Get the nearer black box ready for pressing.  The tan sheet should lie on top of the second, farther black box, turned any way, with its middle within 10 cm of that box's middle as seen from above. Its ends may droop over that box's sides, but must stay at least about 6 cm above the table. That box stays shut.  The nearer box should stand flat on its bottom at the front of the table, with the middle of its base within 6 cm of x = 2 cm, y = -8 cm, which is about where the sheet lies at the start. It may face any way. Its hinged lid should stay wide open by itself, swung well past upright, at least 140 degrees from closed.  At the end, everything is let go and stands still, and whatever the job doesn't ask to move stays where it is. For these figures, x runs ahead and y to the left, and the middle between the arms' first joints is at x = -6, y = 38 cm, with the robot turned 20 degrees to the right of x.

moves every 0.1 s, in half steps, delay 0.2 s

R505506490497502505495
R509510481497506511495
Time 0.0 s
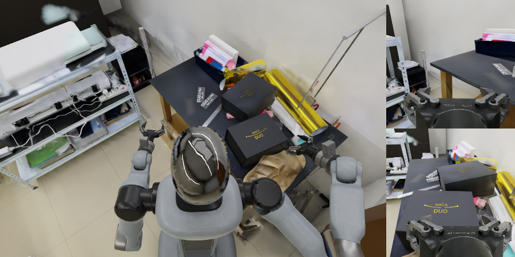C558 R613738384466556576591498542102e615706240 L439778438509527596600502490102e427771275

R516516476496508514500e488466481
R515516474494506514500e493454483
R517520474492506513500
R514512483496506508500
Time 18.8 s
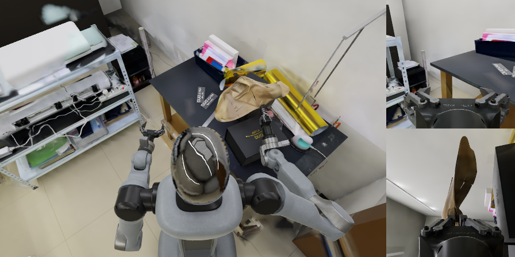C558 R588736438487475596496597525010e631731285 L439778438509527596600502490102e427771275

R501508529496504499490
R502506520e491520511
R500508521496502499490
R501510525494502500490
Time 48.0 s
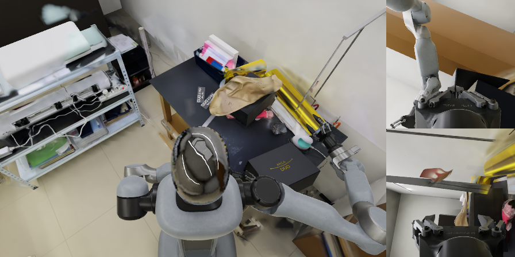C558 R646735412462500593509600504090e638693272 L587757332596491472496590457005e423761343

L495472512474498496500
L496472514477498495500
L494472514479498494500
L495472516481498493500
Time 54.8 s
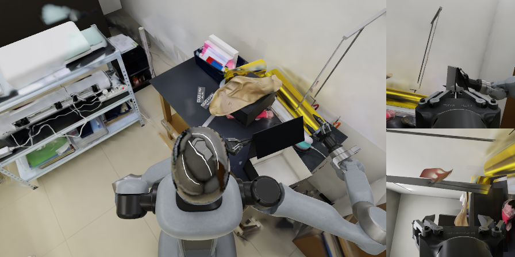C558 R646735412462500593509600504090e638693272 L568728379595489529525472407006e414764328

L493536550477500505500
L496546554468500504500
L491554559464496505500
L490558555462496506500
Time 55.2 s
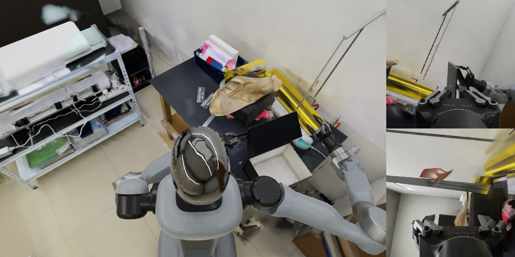C558 R646735412462500593509600504090e638693272 L566732389595495530525457413015e415764330

L487560546461496504500
L485562545463494501500
L483564541463494497500e491498499
L483566539465494494500e488494502
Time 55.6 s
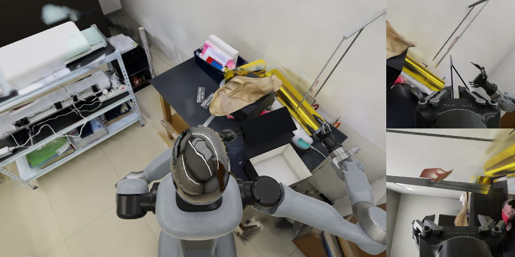C558 R646735412462500593509600504090e638693272 L564742400595506532528434430015e418766329

L484574536465494494500
L487574531464494492500
L489576526463494491500
L490578522463494491500e500504487
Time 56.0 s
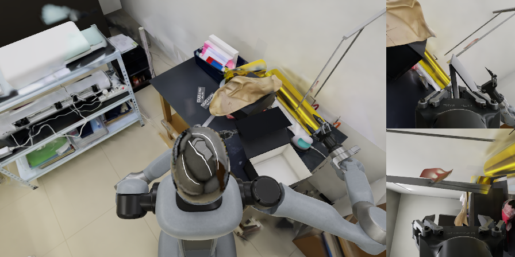C558 R646735412462500593509600504090e638693272 L561754406594507534525417450015e418766327

L493576513466494492500e498502492
L495568506471496494500
L498546501480498498500
L500538500485498498500
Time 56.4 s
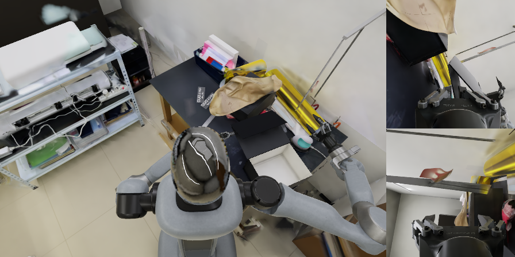C558 R646735412462500593509600504090e638693272 L560765409593508536520407470015e419768325

L500534500486498496500
L499536498486498496500e496498499
L499524498491498499500e490494507
L499520498494500502500
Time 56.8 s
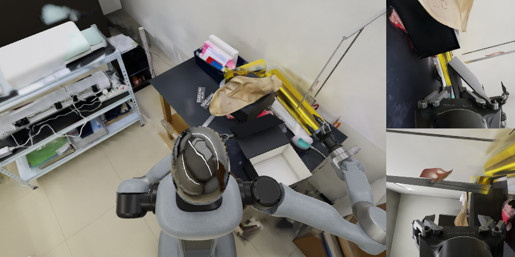C558 R646735412462500593509600504090e638693272 L560772410592509537517403482015e420769323

L499520496494500500500
L499524496491500499500
L501526496491500499500
L501524496491498499500
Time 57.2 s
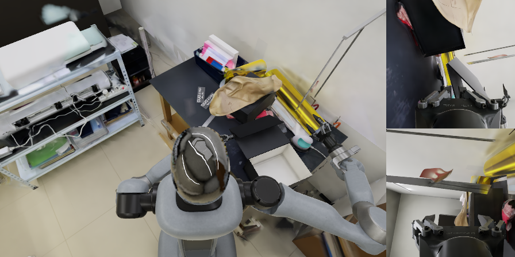C558 R646735412462500593509600504090e638693272 L560774409592510537516402487015e419768323

L501518496493498498500
L501514497e495496506
L500508500e493494511
L499508498
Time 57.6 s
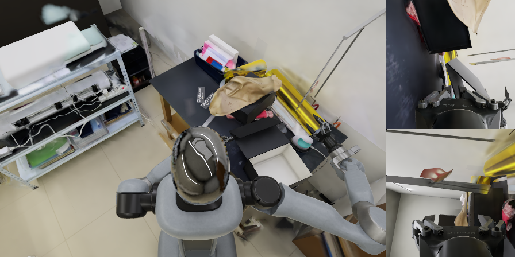C558 R646735412462500593509600504090e638693272 L560777409592510538514401491015e420769322

L499508498
L499506498
L499506498
L499504498
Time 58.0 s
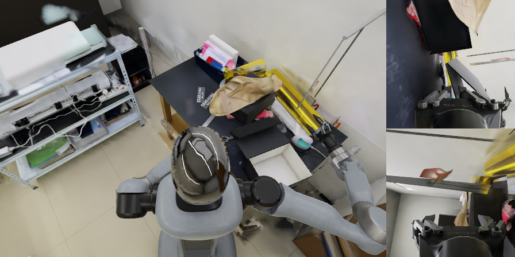C558 R646735412462500593509600504090e638693272 L560777409592510538514401491015e419768323

hold
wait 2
L474500489
L449500478
L433498479500500500506
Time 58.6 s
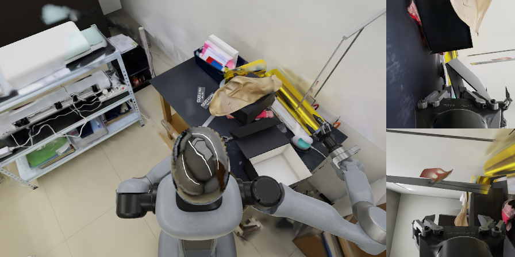C558 R646735412462500593509600504090e638693272 L558777408592510537515401491015e416768322

L433488481500502500506
L458488492500500500505
L458484501502500499532
L446478502499500498531
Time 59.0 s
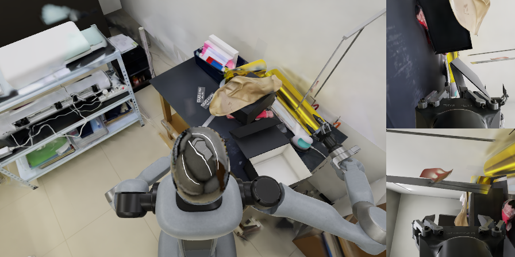C558 R646735412462500593509600504090e638693272 L546777405592511537516402491020e406764317

L432480511500498500523
L461482504502500499507
L471486503500500500531
L470488503500500500530
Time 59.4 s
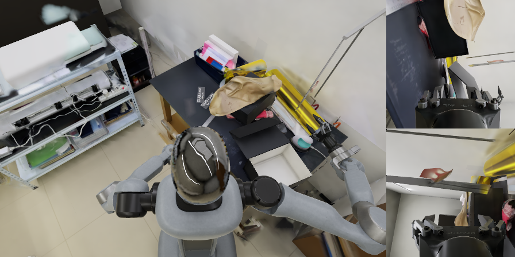C558 R646735412462500593509600504090e638693272 L536774406592511537515402491050e399761315

L466488506500498500522
L473490502500500500507e472478505
L481492500e474478510
L484494503
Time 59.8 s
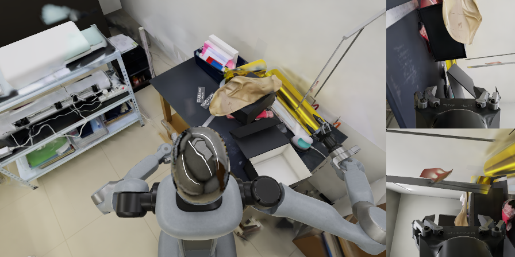C558 R646735412462500593509600504090e638693272 L530772406592511537515401492079e395758315

L488494502
L486494502
L486492502
L488492502
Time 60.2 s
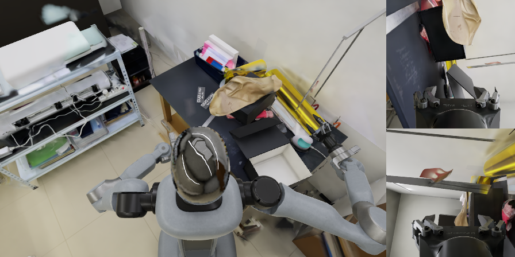C558 R646735412462500593509600504090e638693272 L527771407592511537515402491079e391755316

L492494502e488486508
L496498501e490488507
hold
hold
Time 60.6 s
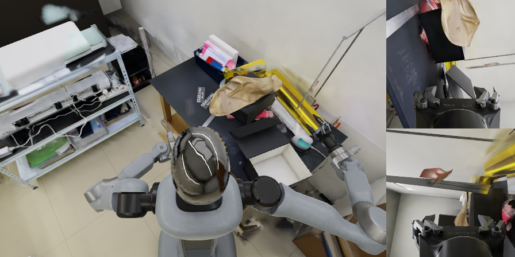C558 R646735412462500593509600504090e638693272 L525770407592511537515402491079e390753316

hold
hold
hold
hold
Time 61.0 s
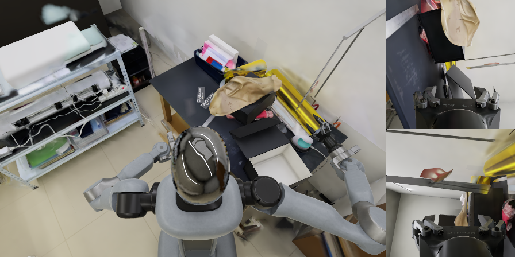C558 R646735412462500593509600504090e638693272 L525770407592511537515402491079e389753316

hold
hold
hold
hold
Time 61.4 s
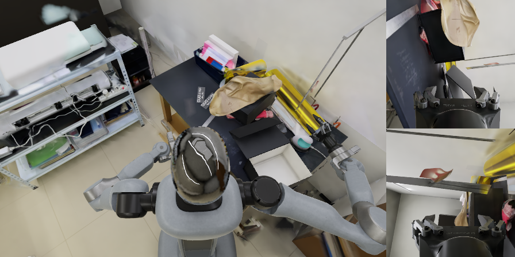C558 R646735412462500593509600504090e638693272 L525770407592511537515402491079e389753316

hold
hold
hold
hold
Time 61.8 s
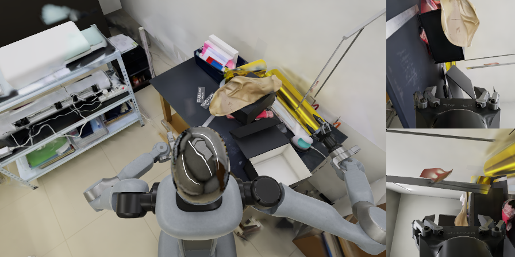C558 R646735412462500593509600504090e638693272 L525770407592511537515402491079e389753316

done
